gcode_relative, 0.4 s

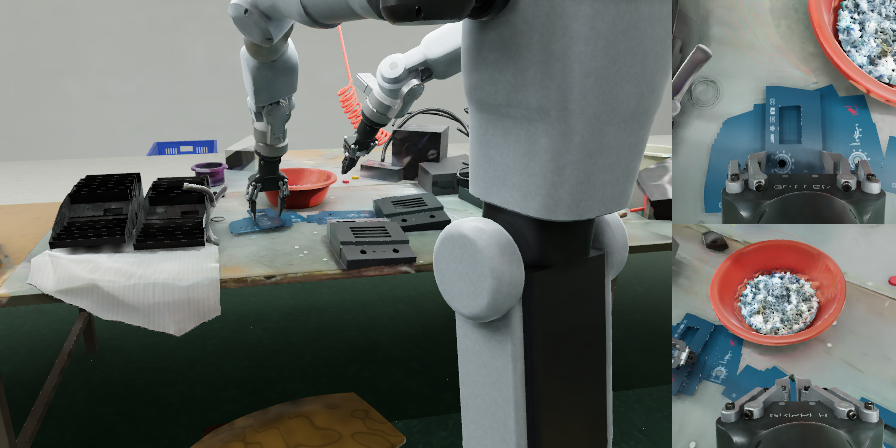R 665 -66 120, 57 12 -82, 19 -98 -1, 7. L 708 131 19, 28 -3 -96, -13 -99 0, 61. Camera -522 625 449, 82 -46 -32, -49 -87 0

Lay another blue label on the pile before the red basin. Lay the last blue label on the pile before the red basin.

T1 G91 G1 X44.1 Y12.2 Z2.4 A0.7 B-3.0 C1.0 S0.0
T2 G91 G1 X0.3 Y-0.3 Z-1.1 A0.1 B0.6 C-0.2 S72.0
